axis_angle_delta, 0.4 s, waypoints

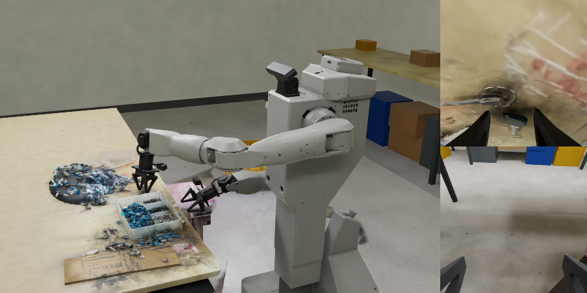R 453 -252 -144, 94 -1 -35, 0 -100 2, 89. L 666 -161 15, 16 8 -98, -44 90 0, 41. Base. Camera 1069 1667 877, -36 -87 -34, -93 38 0

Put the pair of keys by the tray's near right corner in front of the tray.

right rotation: 0.12 0.99 -0.08 0.1
left position: 0.0 0.0 0.0; rotation: 0.81 0.49 0.32 0.2; gripper: 0.0
base: 0.0 0.0 0.0
